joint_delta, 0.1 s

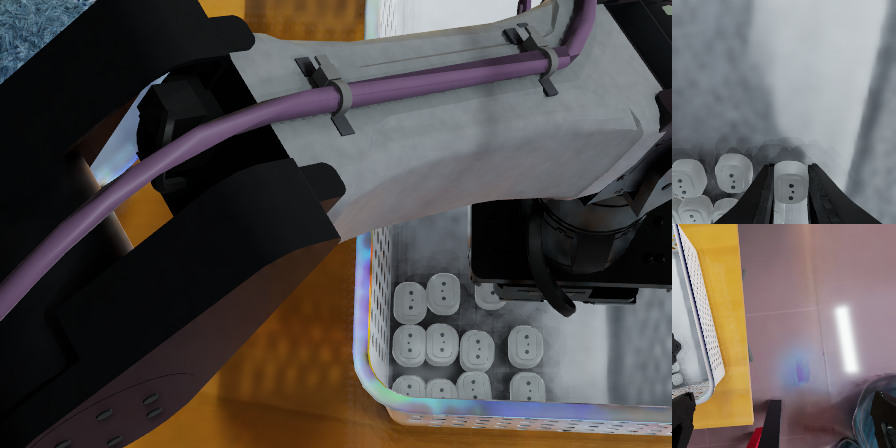R joints -12 75 90 -79 -6 -12, 273 -270 300, 45 1 -89, 2 -100 0, 90. L joints -44 123 88 -55 0 -59, 288 -49 25, 0 0 -100, 25 -97 0, 16. Camera 25 -6 770, 33 10 -94, 29 -96 0

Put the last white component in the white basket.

L504492468527497509494
